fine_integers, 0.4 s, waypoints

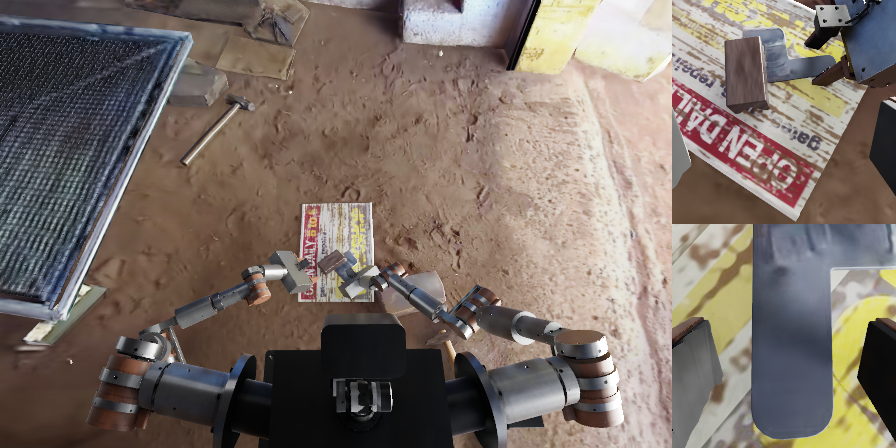R 484 -10 42, 39 31 -87, 62 -79 -1, 56. L 456 137 208, 35 -54 -76, -85 -53 -1, 72. Camera -118 30 1543, 50 1 -87, -1 -100 -1
48446,-1049,4166,-27202,-9331,-7246,5601,45615,13671,20792,23401,-12995,8641,7200

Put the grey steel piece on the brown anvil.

48425,-1067,3866,-27203,-9397,-7255,5468,45614,13688,20783,23401,-13003,8639,7200
